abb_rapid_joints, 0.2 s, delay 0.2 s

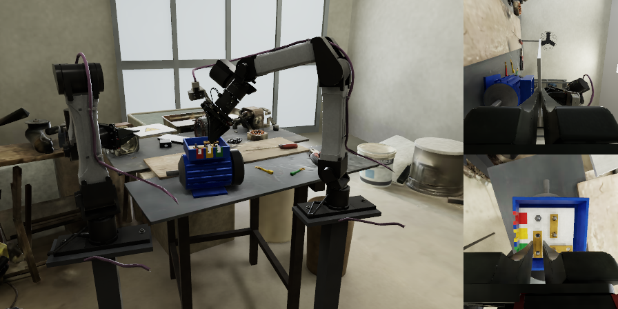R joints 41 94 79 -43 -29 -41, 254 -7 178, 3 67 -74, 100 -1 3, 15. L joints 13 98 30 66 64 -90, 352 221 188, 64 -77 -1, 2 1 100, 4. Camera -779 217 484, 91 -26 -32, -27 -96 0
T_ROB_R: MoveAbsJ [41.3,93.9,79.1,-43.4,-28.6,-40.7], vmax, fine, tool0;
T_ROB_R: g_MoveTo 15.0;
T_ROB_L: MoveAbsJ [13.0,97.7,30.2,65.9,63.7,-89.8], vmax, fine, tool0;
T_ROB_L: g_MoveTo 4.0;

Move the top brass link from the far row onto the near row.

T_ROB_R: MoveAbsJ [40.9,93.4,78.0,-42.5,-28.3,-40.2], vmax, fine, tool0;
T_ROB_R: g_MoveTo 0.0;
T_ROB_L: g_MoveTo 0.0;
